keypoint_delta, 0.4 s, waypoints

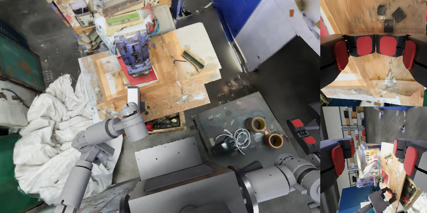R 527 669 85, -25 32 91, 9 95 -31, 106. L -126 1011 188, -5 97 22, -4 22 -98, 0. Camera 1001, 0 98 17, 100 0 0

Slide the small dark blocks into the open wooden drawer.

R500500500500500500500500500 L522501498501499503501499503
